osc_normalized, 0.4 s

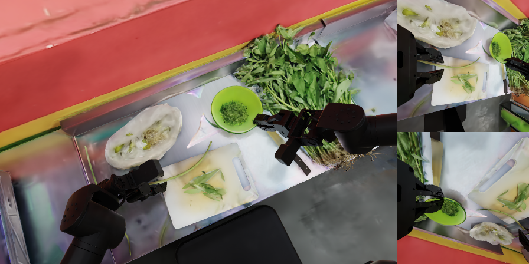R 456 -216 52, 50 34 -80, 65 46 60, 4. L 400 159 59, 2 -49 -87, -100 -5 0, 21. Camera 266 94 970, 25 -12 -96, -40 -92 1

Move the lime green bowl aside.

[0.002, 0.001, -0.007, 0.000, 0.000, 0.000, 1.00, -0.010, -0.070, -0.017, -0.007, -0.006, -0.121, 0.53]
